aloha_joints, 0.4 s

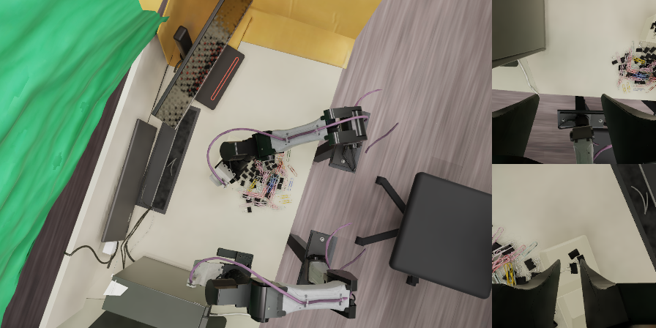R joints 25 104 64 -7 -22 -31, 388 6 79, 41 61 -68, 88 -47 12, 27. L joints 11 87 110 -86 4 9, 282 279 310, 46 1 -89, 2 -100 0, 87. Camera 308 46 1461, 1 -6 -100, -96 -27 0
[0.197, 1.515, 1.923, -1.509, 0.077, 0.156, 1.00, 0.443, 1.815, 1.122, -0.123, -0.377, -0.536, 0.31]

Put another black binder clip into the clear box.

[0.197, 1.515, 1.923, -1.509, 0.077, 0.156, 1.00, 0.508, 1.628, 0.973, -0.155, -0.327, -0.507, 0.30]
